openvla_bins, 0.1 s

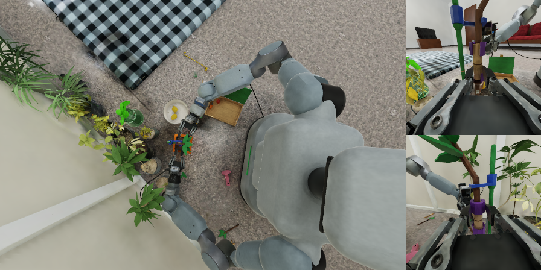R -115 38 956, -47 88 -5, -88 -47 4, 33. L -120 60 995, 16 -99 6, 99 16 -1, 19. Camera 1251, -1 -6 -100

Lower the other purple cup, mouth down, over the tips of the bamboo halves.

128 128 128 128 128 128 120 128 128 128 128 128 128 86
